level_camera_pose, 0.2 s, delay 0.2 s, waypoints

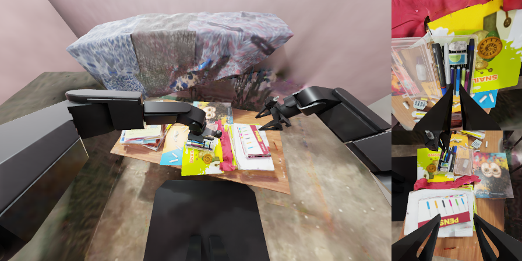R 266 405 276, -58 81 4, 7 0 100, 63. L -7 504 250, 1 100 0, -25 0 -97, 12. Base. Camera 572, -3 86 51, 100 4 0
R567601319442581504507500600063 L498626313501600500475500403012 B500500500

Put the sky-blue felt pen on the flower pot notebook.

R566601319442581505508500600063 L498627312501600500475500403012
